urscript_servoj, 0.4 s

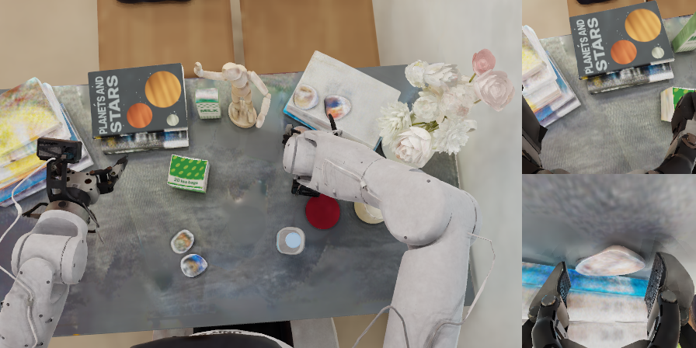R joints 11 -72 -57 -77 -105 -32 2, 507 -205 11, 35 -7 -93, 21 98 0, 75. L joints 87 -57 -81 -128 63 16 -57, 461 244 234, 82 -12 -56, -16 -99 -3, 120. Camera 252 -68 1183, 15 -2 -99, -8 -100 1
servoj([0.1839, -1.2500, -0.9949, -1.3397, -1.8340, -0.5614, 0.0377]) # right
rq_move(96) # right
servoj([1.5156, -1.0002, -1.4198, -2.2292, 1.1008, 0.2797, -0.9988]) # left
rq_move(0) # left

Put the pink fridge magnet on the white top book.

servoj([0.1746, -1.2548, -0.9970, -1.3258, -1.8372, -0.5560, 0.0320]) # right
rq_move(94) # right
